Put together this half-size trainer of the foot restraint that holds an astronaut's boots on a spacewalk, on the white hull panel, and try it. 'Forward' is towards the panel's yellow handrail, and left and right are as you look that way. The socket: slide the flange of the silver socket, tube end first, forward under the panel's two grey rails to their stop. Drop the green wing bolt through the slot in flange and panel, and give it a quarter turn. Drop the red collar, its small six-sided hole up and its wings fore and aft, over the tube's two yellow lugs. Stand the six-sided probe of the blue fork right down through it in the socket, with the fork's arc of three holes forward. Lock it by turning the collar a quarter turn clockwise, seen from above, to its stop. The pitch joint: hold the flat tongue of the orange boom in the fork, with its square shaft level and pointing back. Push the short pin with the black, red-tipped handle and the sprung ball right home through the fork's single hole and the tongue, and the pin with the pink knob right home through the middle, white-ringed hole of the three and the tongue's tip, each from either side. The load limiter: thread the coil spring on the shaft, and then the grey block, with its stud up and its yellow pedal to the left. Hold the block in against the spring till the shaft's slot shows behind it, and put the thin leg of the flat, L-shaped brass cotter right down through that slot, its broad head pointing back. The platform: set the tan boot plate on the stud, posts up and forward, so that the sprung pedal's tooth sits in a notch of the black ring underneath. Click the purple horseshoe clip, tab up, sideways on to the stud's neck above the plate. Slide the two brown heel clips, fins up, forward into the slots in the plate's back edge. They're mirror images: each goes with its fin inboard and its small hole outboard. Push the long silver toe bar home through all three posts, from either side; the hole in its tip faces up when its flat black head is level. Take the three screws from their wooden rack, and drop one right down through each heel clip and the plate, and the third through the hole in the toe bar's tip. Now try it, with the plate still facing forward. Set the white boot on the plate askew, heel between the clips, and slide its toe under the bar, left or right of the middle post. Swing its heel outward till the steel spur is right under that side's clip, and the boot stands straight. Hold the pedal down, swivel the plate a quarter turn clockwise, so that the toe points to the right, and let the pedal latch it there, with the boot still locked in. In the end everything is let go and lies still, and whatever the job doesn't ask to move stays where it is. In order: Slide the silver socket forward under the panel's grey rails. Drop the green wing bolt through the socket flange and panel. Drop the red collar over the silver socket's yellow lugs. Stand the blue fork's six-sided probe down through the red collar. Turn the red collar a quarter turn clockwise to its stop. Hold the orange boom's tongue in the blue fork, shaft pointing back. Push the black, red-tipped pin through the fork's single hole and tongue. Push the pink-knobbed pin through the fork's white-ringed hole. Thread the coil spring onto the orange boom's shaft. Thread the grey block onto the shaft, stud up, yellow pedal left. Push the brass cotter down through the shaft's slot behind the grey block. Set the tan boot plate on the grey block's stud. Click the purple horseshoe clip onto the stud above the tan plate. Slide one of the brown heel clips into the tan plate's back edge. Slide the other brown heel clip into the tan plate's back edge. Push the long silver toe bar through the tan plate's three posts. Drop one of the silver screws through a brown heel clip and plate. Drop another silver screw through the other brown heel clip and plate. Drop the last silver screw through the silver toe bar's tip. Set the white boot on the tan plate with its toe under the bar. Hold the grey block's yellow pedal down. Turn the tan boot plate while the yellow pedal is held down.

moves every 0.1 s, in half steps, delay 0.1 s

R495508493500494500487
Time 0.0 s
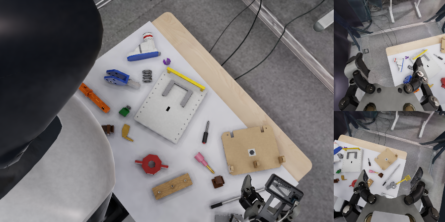C575 R570702253543559568584501445121e473688182 L481697400573559535544499410121e401691314

R489518488498488499487
R475546467496472499479
R462566451494456501486
R457588432492450501479
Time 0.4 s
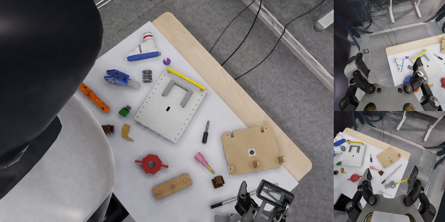C575 R564710249528560575594499465097e474683174 L481697400573559535544499410121e401691314

R454594429490444500485e559406376
R451596427489442501479e604354343
R432608422484430500486e640336361
R421620413483422502479e654356414
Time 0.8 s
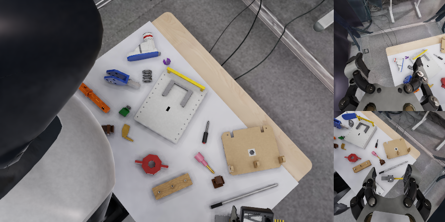C575 R559722240508561579600496493075e483671159 L481697400573559535544499410121e401691314

R413626407485416503485e663382457
R410628399483412505491e674400492
R409628393483408505500e674424523
R416622391482412503500e644466545
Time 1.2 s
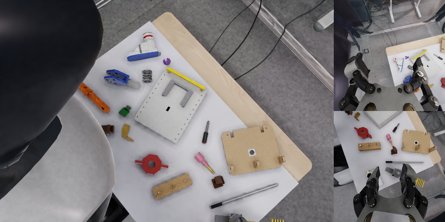C575 R546742229476565572593494536058e505654151 L481697400573559535544499410121e401691314

R435608396483424502500e588512550
R463578441490452500500
R476556485497474497500
R482530506501488498500
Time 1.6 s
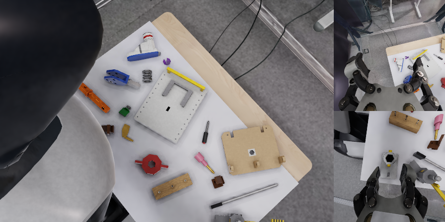C575 R534761212448571547567500574057e522655158 L481697400573559535544499410121e401691314

R485516509
R495506506
R496504502
hold
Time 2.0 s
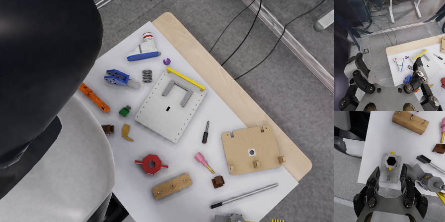C575 R531764214447571546565499576057e521658160 L481697400573559535544499410121e401691314

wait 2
R495508503
R491512508502498501500
R481522518
R475528528
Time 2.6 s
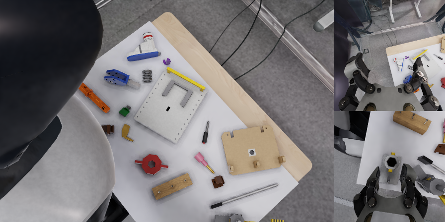C575 R530766215446571546564499577057e521660160 L481697400573559535544499410121e401691314

R476524524502498501500
R483516517
R492508509502500501460
R497504503502500501460
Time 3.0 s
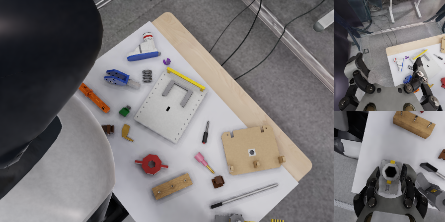C575 R526770219445570546564499577051e519664162 L481697400573559535544499410121e401691314

R500502500500500500460
R500502500500500500460
R500500500500500500460
R500502500500500500460
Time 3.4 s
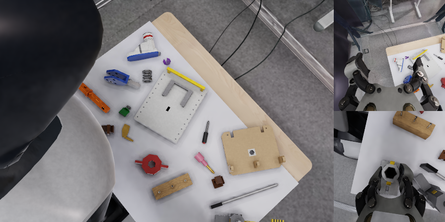C575 R526770219445569546564499577043e519664163 L481697400573559535544499410121e401691314

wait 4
R498494499
R498488499
R499462504
R501440511500504500490
R496422533501512498490
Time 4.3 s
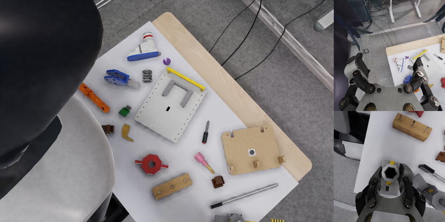C575 R526766220445569547565499576043e519661160 L481697400573559535544499410121e401691314

R488416552498518499490
R478420578500522500490e507438475
R474428595502528501490e508452483
R471440600499530502490
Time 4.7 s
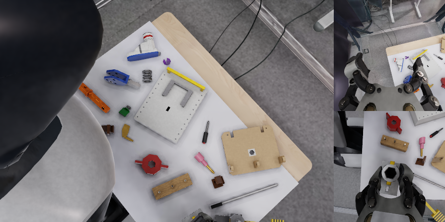C575 R525751233455570555577499564043e518651154 L481697400573559535544499410121e401691314

R470446607502532501490
R470454620504536501490
R472460624504538501490e458560510
R471466631506538502490e457576524
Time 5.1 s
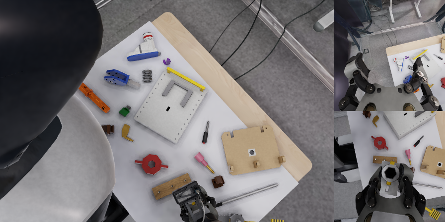C575 R520742257474572565592500538043e511657154 L481697400573559535544499410121e401691314

R470474630506536502490
R471482634506538502490
R470486635506540502490
R469494637507538503490
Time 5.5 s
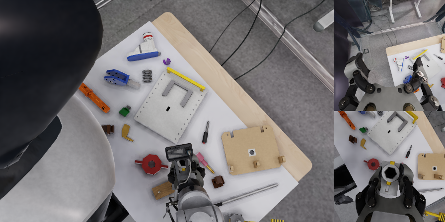C575 R517741278491572568599499514043e501672162 L481697400573559535544499410121e401691314

R467500636507538503490
R470516630506538502490
R468526629505536504490
R468544619505532504490
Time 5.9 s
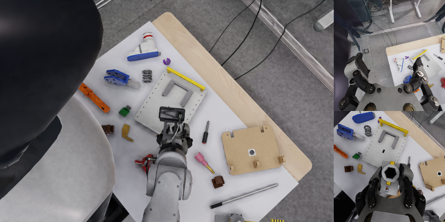C575 R512746305514571569598499482043e486690185 L481697400573559535544499410121e401691314

R471554613505530504490e436532621
R476562584503522503490e450518596
R481560562503516503490
R493544531502508501490
